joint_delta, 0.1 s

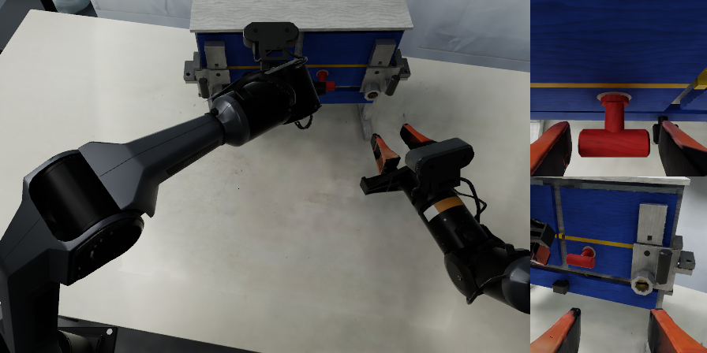R joints 9 93 -24 -14 -54 7, 376 -154 192, 89 43 -15, 44 -90 -1, 48. L joints -46 120 -104 40 61 -69, 470 48 165, 65 13 -75, 18 -98 -1, 57. Camera 6 -3 704, 47 6 -88, 14 -99 1

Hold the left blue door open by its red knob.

R500500500500500500499 L498492502498501504501
